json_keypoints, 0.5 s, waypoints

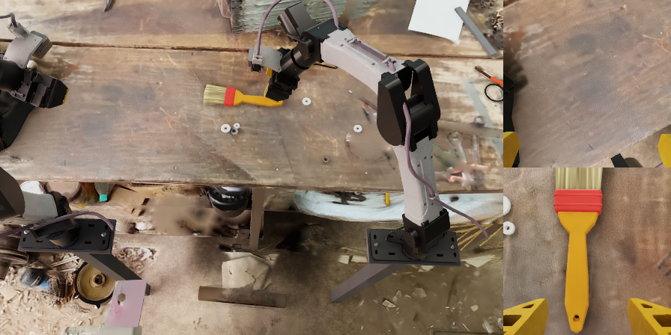R 390 -57 77, 6 50 -87, 100 -6 3, 53. L 266 427 221, 40 -28 -87, -44 -89 8, 93. Camera -253 -15 1011, 40 0 -92, 3 -100 2
{"right": {"points": [382.8, -116.3, 181.5, 353.3, -54.5, 76.3, 426.4, -59.2, 78.5]}, "left": {"points": [218.4, 460.3, 325.7, 241.3, 376.1, 225.7, 291.5, 477.4, 216.2]}}

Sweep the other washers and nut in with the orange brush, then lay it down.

{"right": {"points": [385.9, -103.6, 168.4, 352.4, -42.5, 64.2, 424.5, -42.9, 65.8]}, "left": {"points": [212.7, 476.0, 352.3, 245.4, 393.5, 253.4, 294.2, 496.4, 249.4]}}
